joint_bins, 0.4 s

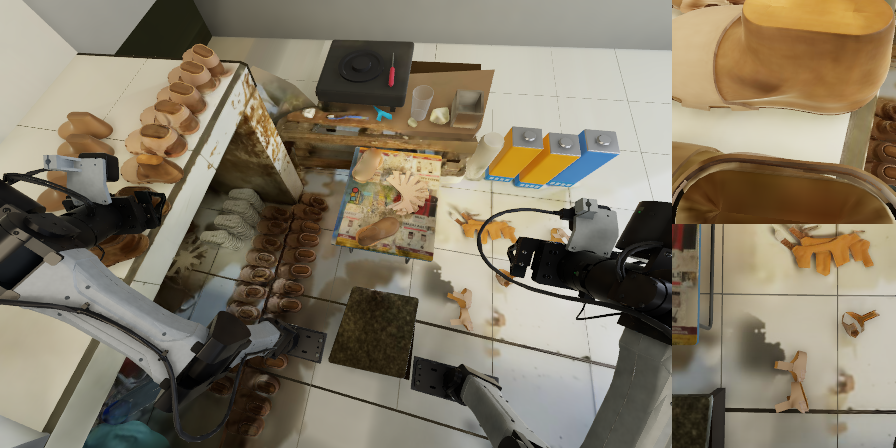R joints -13 77 98 -84 -6 -11, 275 -272 555, 46 0 -89, 0 -100 0, 98. L joints 65 88 122 -83 30 40, 215 488 653, 69 30 -66, 29 -95 -14, 77. Camera 92 21 1036, 34 18 -92, 22 -97 -11

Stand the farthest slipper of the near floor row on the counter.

128 128 128 128 128 128 255 127 128 127 130 127 129 255
